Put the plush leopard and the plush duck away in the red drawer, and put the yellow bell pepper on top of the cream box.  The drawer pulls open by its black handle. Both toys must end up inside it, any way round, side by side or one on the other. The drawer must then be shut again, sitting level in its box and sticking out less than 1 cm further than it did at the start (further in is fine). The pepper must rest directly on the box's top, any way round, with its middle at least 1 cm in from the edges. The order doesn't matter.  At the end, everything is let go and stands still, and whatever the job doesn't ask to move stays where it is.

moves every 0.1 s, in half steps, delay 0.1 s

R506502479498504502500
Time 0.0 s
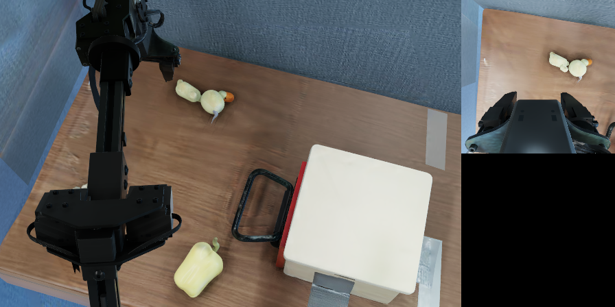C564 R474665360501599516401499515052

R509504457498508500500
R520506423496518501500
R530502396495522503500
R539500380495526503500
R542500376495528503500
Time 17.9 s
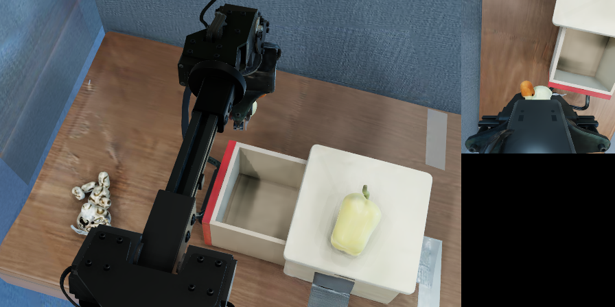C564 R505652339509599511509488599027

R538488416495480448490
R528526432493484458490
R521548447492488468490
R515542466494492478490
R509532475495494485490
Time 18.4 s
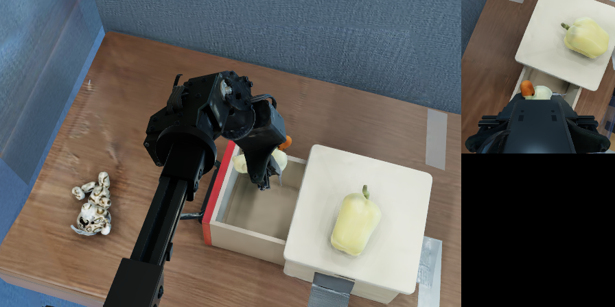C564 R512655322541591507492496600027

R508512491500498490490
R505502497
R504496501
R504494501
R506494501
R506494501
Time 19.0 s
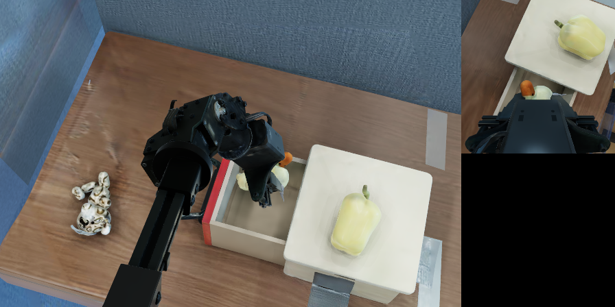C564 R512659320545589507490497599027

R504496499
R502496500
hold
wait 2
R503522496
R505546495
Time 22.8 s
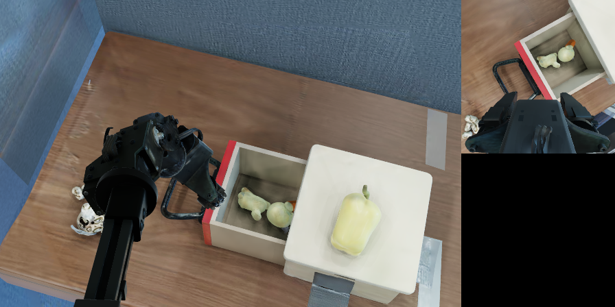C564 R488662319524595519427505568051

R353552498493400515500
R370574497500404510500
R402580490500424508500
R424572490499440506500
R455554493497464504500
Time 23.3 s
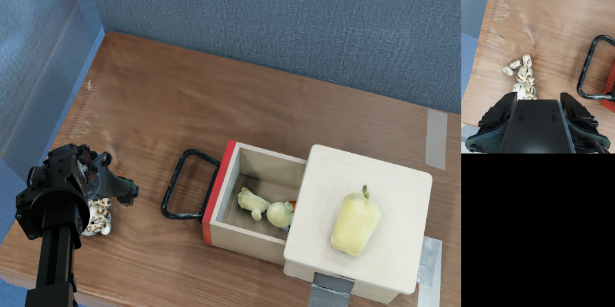C564 R460675320498596527400499498051

R473542492497482504500
R483522492498492502500
R489510494
R489502496
R489500496
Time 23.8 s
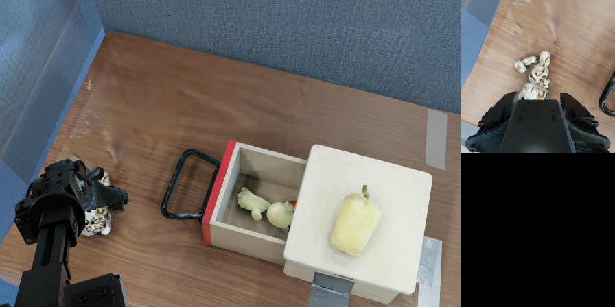C564 R457682319494596526401498486051

R489500496
R491500496
R493500496
hold
hold
hold
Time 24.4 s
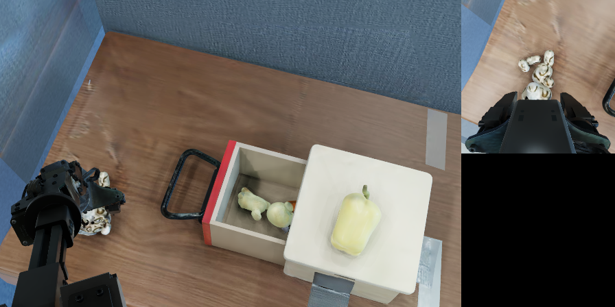C564 R456682319494596526401498485051

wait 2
R504512501
R507526504
R508538502
R506544501
R506536499
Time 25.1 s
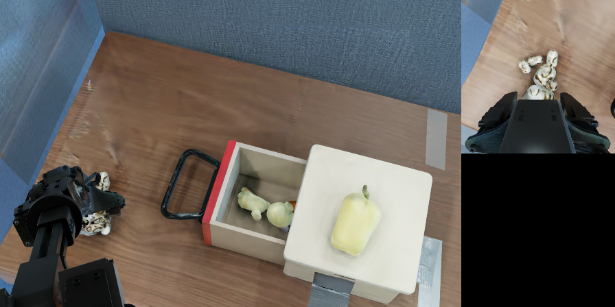C564 R455687319493596526401497484051

R506526499
R506514501500500500460
R508506502500500500460
R508504502500500498462
R507500504502500498465
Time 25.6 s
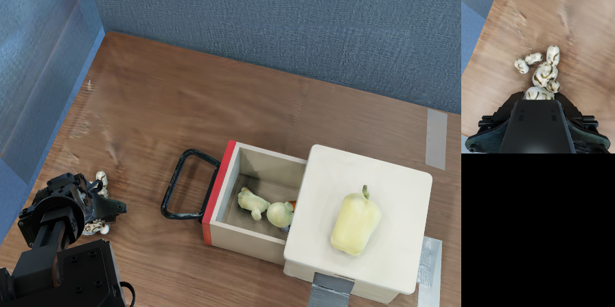C564 R455691319493597525401496485035

R506502501500500500465
R508502502500500500465
R506502501
R506500501
hold
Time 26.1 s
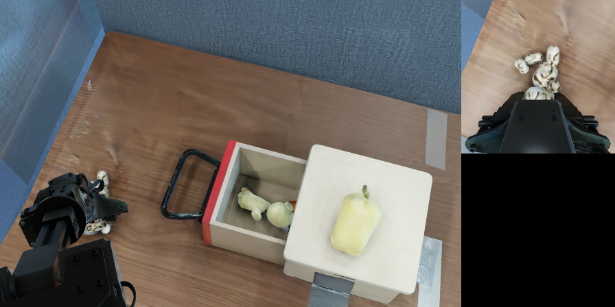C564 R455691319493596525401496485035

hold
hold
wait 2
R502478498
R504456501
R533438499491492494490
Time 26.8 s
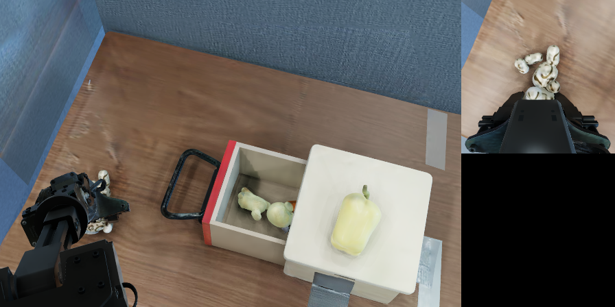C564 R456690319493597525401497484035

R563428501484486490490
R593420507480484488490
R611416509476482487490
R617416506475484484490
R622416503475484484490
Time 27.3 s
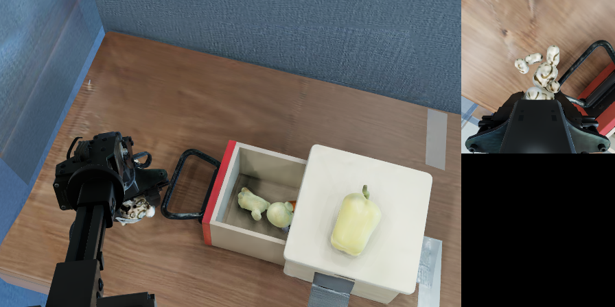C564 R474674317501600503407502464035

R622418503475482483490
R622418501475480481490
R615432499475480483490
R607448498473482482490
R584490497469482483490
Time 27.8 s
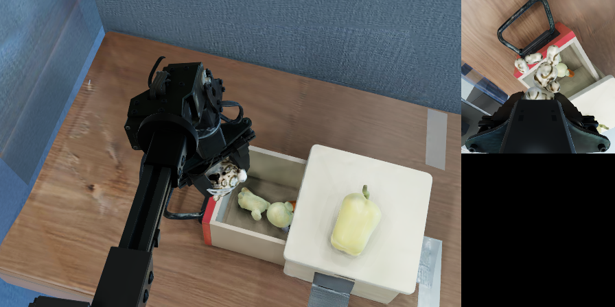C564 R501655317518597482418505443035

R564522497466482485490
R531536496473484492490
R513536499482492496490
R504518501491496496490
R502506500
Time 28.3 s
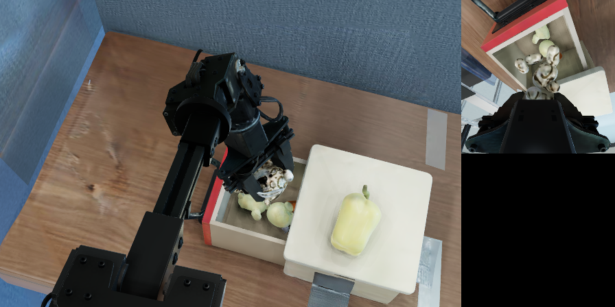C564 R512659317529590466426499432035

hold
R500496502
R500496502
R500496502
hold
hold
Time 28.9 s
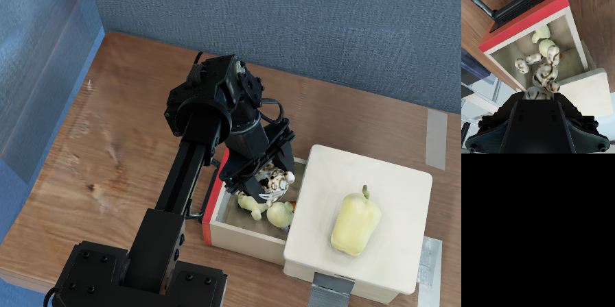C564 R512660317530589465427498432035

hold
R500520500
R500540498
R500564498
R500578498
R498572498
R499560496
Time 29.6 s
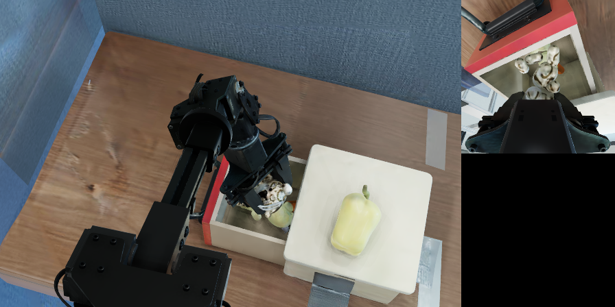C564 R512671317531589466427499432035

R498542498
R500532498
R501518496
R500508498
R501506496500500502515
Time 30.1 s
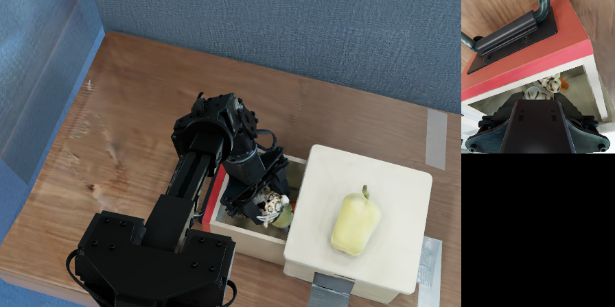C564 R512678317531588465427498432035

R500506498500500502515
R498506498500500500513
R500504498
hold
hold
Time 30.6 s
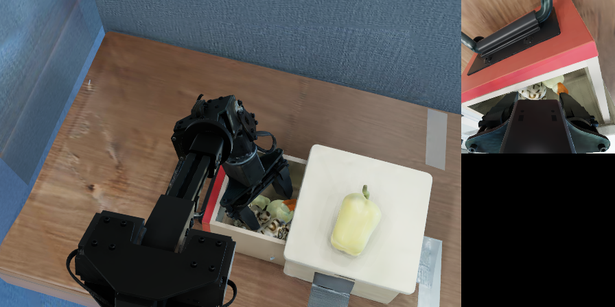C564 R512679317531588465427498431048

hold
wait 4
R497476504
R495454505
R472424515503492505500
R449398528507484506500
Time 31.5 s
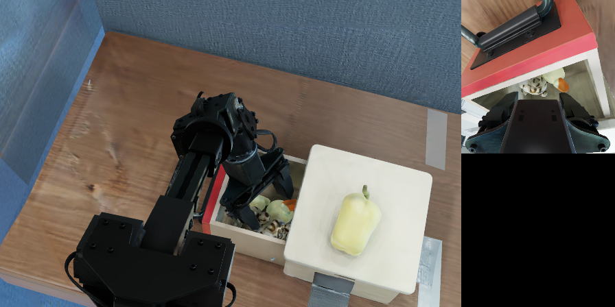C564 R512675316531588463427497432048

R416414540510470510500
R386442546511454515500
R395498535509446514500
R413540527509444514500
R449570512506458511500
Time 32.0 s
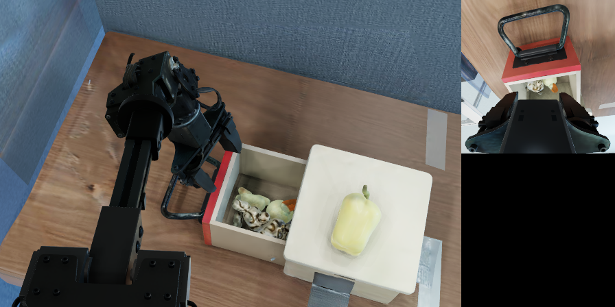C564 R496664324533592480451498413048

R475578501502470509500
R495566495497484504500
R501546494496494501500
R500522498
R500508498
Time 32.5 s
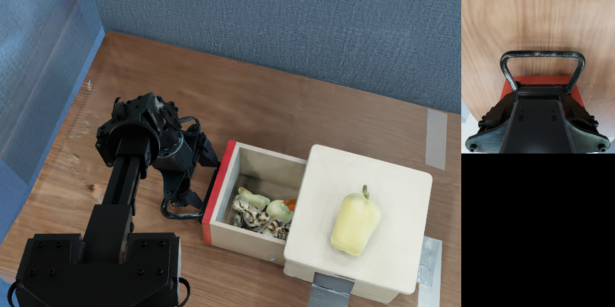C564 R492678325531594487467498405048

hold
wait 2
R520498494
R544498487
R572496476
R594492469
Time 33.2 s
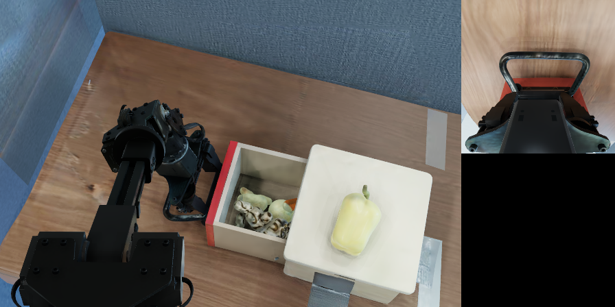C564 R494680323531594488471497404048

R605492465500508500500
R607490465502510500500
R583492472500508498500
R564492477500508498500
R537494487502506500500
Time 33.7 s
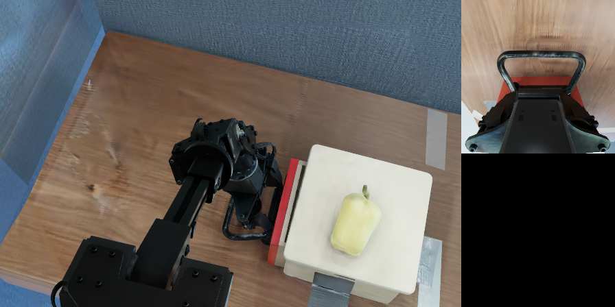C564 R513679318531594487470497405048

R520496492
R511496494
R507496495
R509496496
R507496495
R507498495
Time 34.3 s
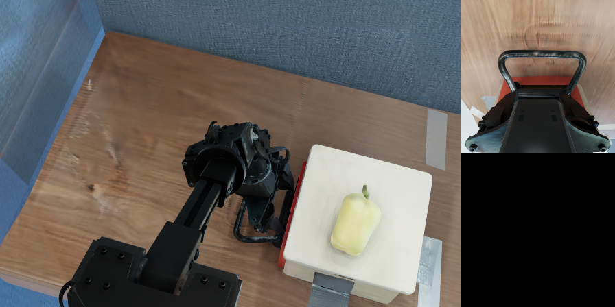C564 R516679317531594488469498405048

R505498497
hold
hold
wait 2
R485486503
R472470508
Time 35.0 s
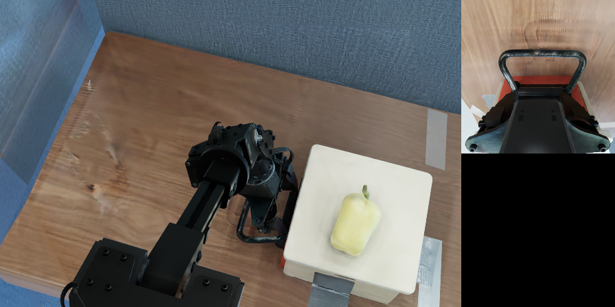C564 R517678317531594488468498405048

R456454517
R442446523
R441454529504494501500
R450468522502494500500
R466482515
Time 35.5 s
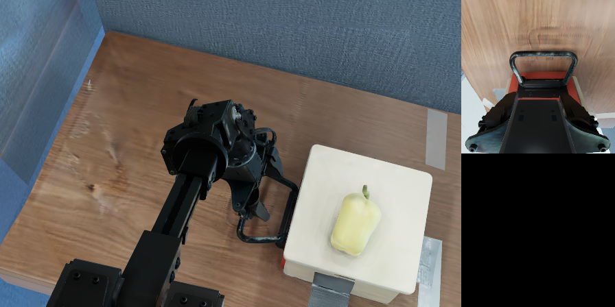C564 R511669318532594486467497406048

R477492514
R482498508
R484500507
R484498507
R482498507
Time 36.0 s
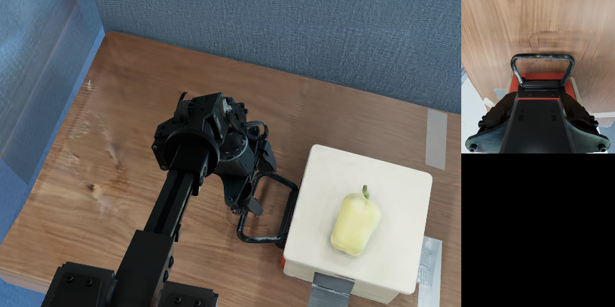C564 R509668319532594486467497406048

R489498506
R493498505
R496500501
hold
hold
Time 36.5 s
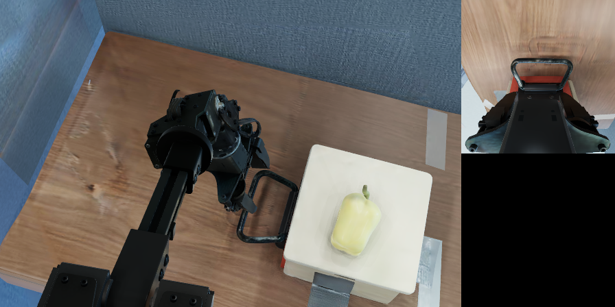C564 R507668319532594487468498405048

hold
hold
hold
hold
hold
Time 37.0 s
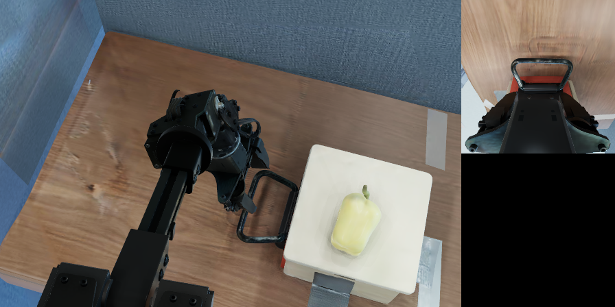C564 R507668319532594487468498405048

hold
hold
hold
hold
hold
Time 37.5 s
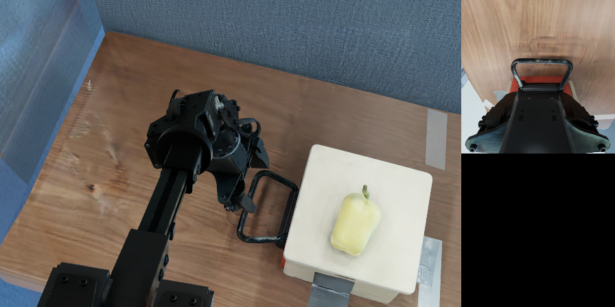C564 R507668319532594487468498405048

done
